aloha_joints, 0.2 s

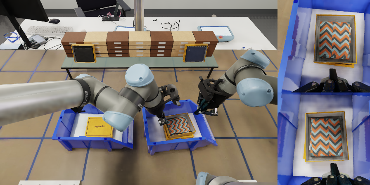R joints 71 -100 130 -109 -72 -119, 369 -264 149, -7 35 -93, 99 16 -2, 0. L joints -126 -100 -117 -38 76 40, 339 -105 151, 6 -35 -94, -97 -23 2, 0. Camera 0 0 759, 62 0 -78, 0 -100 0
[-2.191, -1.750, -2.048, -0.655, 1.333, 0.698, 0.00, 1.244, -1.748, 2.264, -1.909, -1.249, -2.084, 0.00]

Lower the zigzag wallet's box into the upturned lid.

[-2.217, -1.807, -2.085, -0.562, 1.354, 0.714, 0.00, 1.228, -1.722, 2.338, -2.015, -1.268, -2.136, 0.00]
